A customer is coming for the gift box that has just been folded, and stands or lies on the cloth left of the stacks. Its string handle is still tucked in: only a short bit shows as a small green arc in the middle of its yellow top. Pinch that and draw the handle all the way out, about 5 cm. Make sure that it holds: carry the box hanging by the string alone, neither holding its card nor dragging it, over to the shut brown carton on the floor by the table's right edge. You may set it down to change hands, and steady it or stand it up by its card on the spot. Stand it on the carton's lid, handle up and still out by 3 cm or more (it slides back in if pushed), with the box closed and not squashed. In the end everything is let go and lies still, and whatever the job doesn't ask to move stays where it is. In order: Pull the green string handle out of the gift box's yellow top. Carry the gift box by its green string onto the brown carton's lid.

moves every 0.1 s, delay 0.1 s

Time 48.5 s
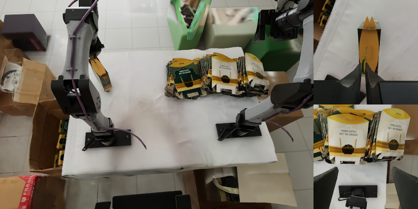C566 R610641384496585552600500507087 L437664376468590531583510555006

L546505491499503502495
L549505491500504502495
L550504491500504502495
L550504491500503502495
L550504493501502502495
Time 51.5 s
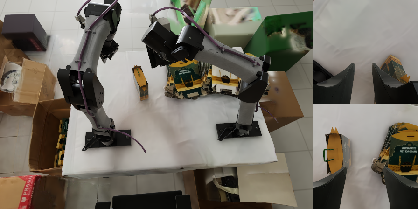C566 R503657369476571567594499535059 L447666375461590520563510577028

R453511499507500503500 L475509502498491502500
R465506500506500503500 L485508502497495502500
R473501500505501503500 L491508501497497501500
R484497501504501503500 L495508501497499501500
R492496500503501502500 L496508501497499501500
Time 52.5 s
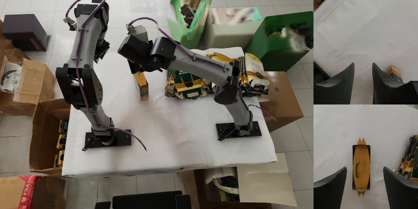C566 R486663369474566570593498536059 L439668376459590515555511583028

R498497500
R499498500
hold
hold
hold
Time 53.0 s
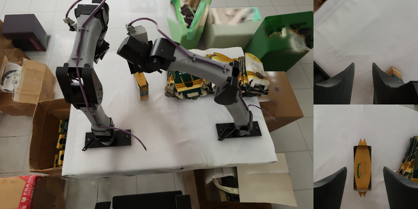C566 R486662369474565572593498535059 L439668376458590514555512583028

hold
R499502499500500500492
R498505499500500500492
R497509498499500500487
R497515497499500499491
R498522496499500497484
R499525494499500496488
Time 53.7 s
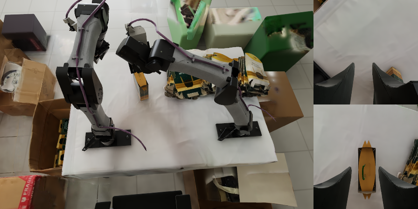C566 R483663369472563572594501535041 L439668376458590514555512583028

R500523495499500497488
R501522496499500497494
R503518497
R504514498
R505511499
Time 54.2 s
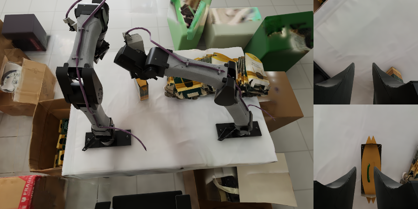C566 R481671367473564572593500536027 L439668376458590514555512583028

R506509499
R506504499
R506500499
R506499499
R506499499
R506499499
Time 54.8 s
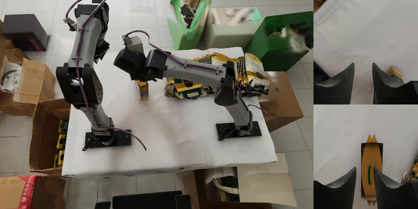C566 R481674367473565571593499536027 L439668376458590514555512583028

R505497499
R504495499500500501472
R503494500500500501472
R501495500500500501489
R500498500500500501495
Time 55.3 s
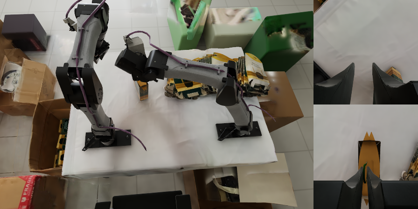C566 R483674367474565571593498536006 L439668376458590514555512583028

R500499500500500500495
R500500500500500500495
R500495500
R500491500
R499486500
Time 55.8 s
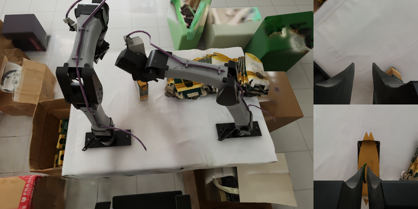C566 R483673367474565571593498536006 L439668376458590514555512583028

R496481501
R495485501
R495493501
R494504502
R494512502
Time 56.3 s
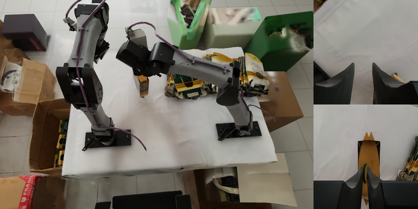C566 R484663366472564572593501536006 L439668376458590514555512583028

R494515501499500497495
R495516501499500497495
R495515501499500497495
R495515501499500497495
R496513501
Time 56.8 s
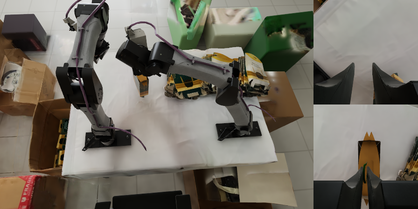C566 R483664367472564572593501536006 L439668376458590514555512583028

R498508501
hold
hold
hold
hold
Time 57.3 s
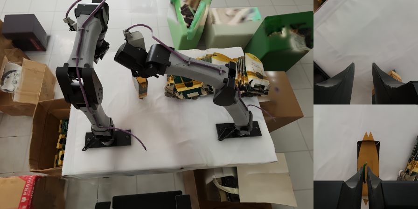C566 R483667367474565571593499536006 L439668376458590514555512583028

hold
hold
hold
hold
hold
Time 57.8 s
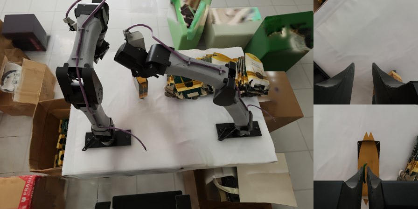C566 R483667367474565571593499536006 L439668376458590514555512583028

hold
hold
hold
hold
hold
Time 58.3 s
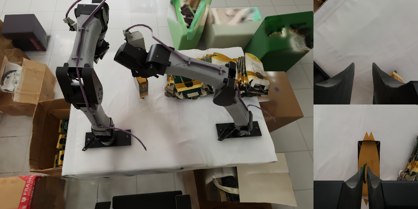C566 R483667367474565571593499536006 L439668376458590514555512583028

hold
hold
hold
hold
hold
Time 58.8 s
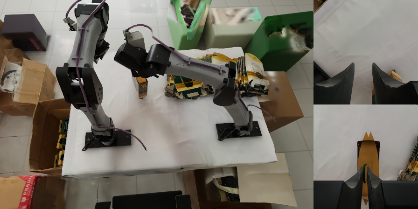C566 R482667367473565571593499536006 L439668376458590514555512583028

hold
hold
hold
hold
hold
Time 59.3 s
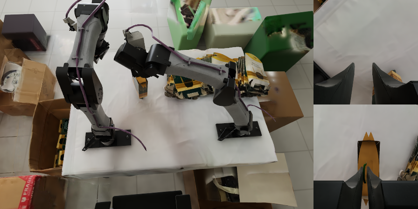C566 R482667367473565571593499536006 L439668376458590514555512583028

hold
hold
hold
hold
hold
hold
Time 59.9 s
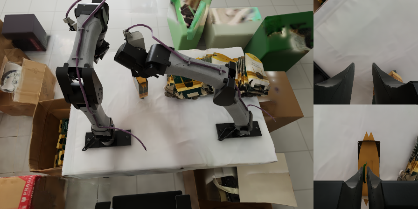C566 R482667367473565571593499536006 L439668376458590514555512583028

hold
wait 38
R506494501
R513489502
R523478503500498500495
R531464504501497502495
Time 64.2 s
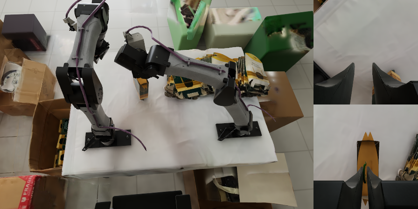C566 R484669366475566571593497536006 L439668376458590514555512583028

R542452509502498503495
R549450510502498503495
R559454513
R566459513
R571465516500501499495
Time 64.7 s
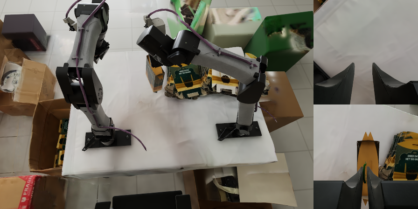C566 R503653370473565571593500536006 L439668376458590514555512583028

R573470516500502499495
R574480517500504499495
R575487517500505498495
R575492517499507498495
R574493517499507499495
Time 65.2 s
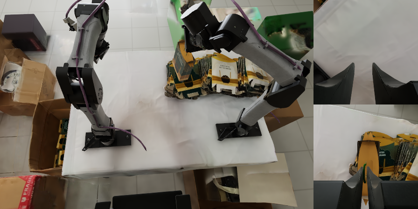C566 R535643379480564574597500526006 L439668376458590514555512583028

R574495516499507499495
R573495515500507499495
R572495513500507499495
R572496512500506499495
R571497511499506499495
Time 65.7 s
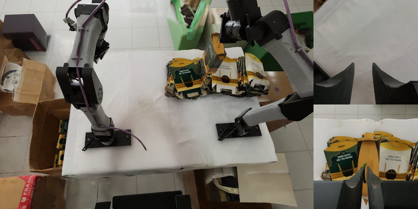C566 R569641387495564576600500507006 L439668376458590514555512583028

R570498510499505499495
R568498509499504499495
R568499508499503499495
R567498507499503499495
R566498506499503500495
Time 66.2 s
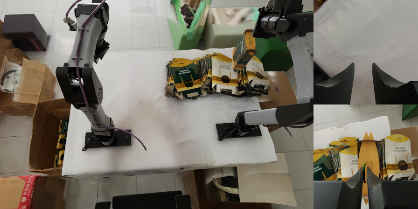C566 R604640392511565575599500486006 L439668376458590514555512583028

R566498507500503500495
R567496510501503500495
R567492510502503500495
R568489509503503500495
R569489508503504499495
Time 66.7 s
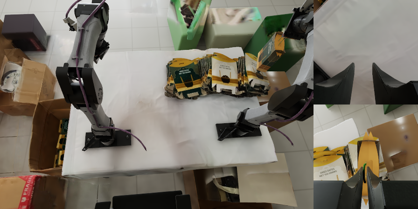C566 R637642393524567570595500468006 L439668376458590514555512583028

R571490507503505499495
R572493506503506499495
R573495505503506499495
R572502504502507499495
R572508504502507498495
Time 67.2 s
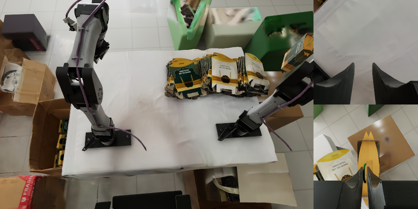C566 R670642393535567565588500453006 L439668376458590514555512583028

R568521504502507498495
R564532503502507499495
R552547502501505500495
R542564501500504502495
R526580500498502504495
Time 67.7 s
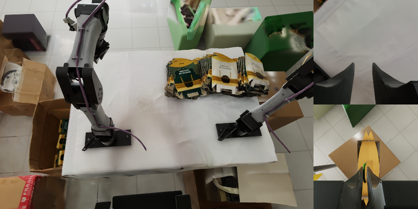C566 R699653393548562562580498440006 L439668376458590514555512583028

R516586500498501505495
R506587499498500505495
R501586499498499505495
R498587498498499505495
R497588498498499505495
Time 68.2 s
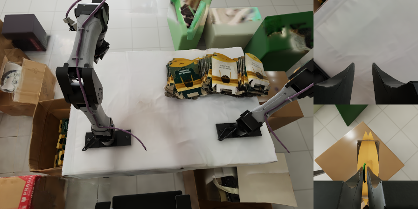C566 R705685393549562561578498438006 L439668376458590514555512583028

R495587497498499505495
R495585497498499505495
R494577497498499505495
R495570497498499504495
R495558497498499504495
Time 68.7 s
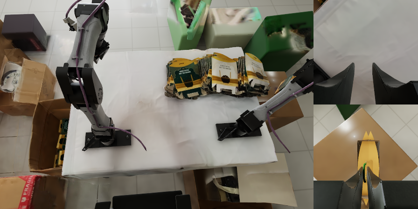C566 R705717393549563560578499438006 L439668376458590514555512583028

R496550498499499504495
R496539498499499503495
R496531498499499503495
R493521501499499503495
R491514504
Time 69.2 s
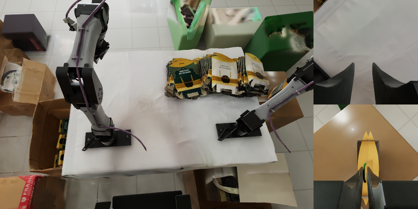C566 R705732393548565560578499438006 L439668376458590514555512583028

R490510505
R490509505
R491509505
R492507505
R494507504
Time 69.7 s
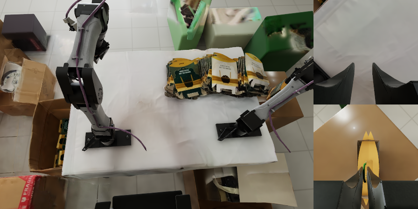C566 R703733393547565560579499438006 L439668376458590514555512583028

R494507503
R495506504
R495506504
R495506503
R497506502
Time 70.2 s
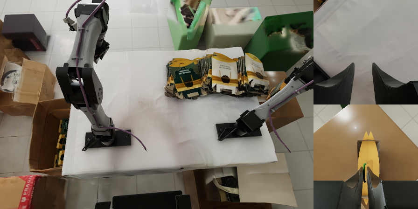C566 R702733394547565560579500438006 L439668376458590514555512583028

R499504500
R499503499
hold
hold
hold
R500500500500499500531
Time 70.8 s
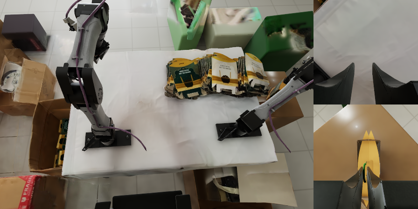C566 R702735394546565560579500439006 L439668376458590514555512583028

R500500500500499500531
R500500500500500500522
hold
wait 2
R500493500
R500485499
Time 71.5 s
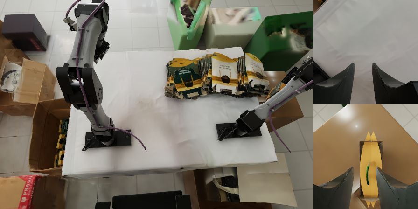C566 R702735394546566560579501439035 L439668376458590514555512583028

R497474495500500499506
R496459492502500497506
R493447486503500495513
R491445481504500495510
R489453479503500496512
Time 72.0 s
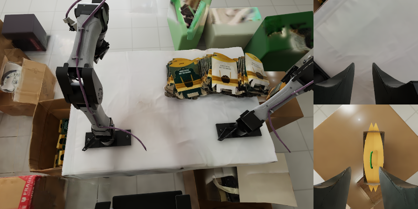C566 R697728390544568558579501438047 L439668376458590514555512583028

R490460478502499497507
R492468482502499497507
R494472487502498497500
R497479493502498497500
R500484496502498497500
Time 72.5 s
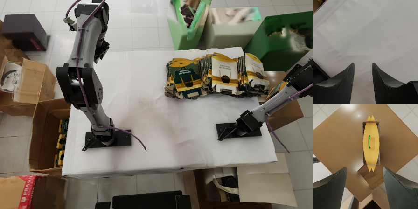C566 R692718383546568558578501438058 L439668376458590514555512583028

R501487497502498497500
R502487498502498498500
R502486498503498497500
R503486499503499497500
R502487500502499497500
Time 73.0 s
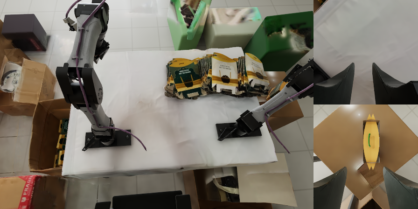C566 R692717382545567558579501438058 L439668376458590514555512583028

R502492501
R501497500
hold
hold
hold
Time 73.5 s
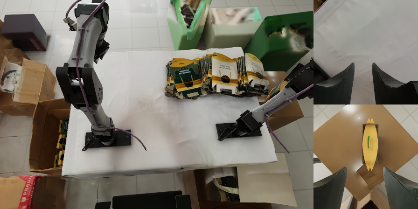C566 R692714383546566560579500439058 L439668376458590514555512583028

hold
hold
hold
hold
hold
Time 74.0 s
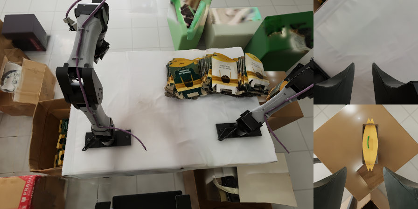C566 R692714383546566560579500439058 L439668376458590514555512583028

hold
hold
hold
hold
hold
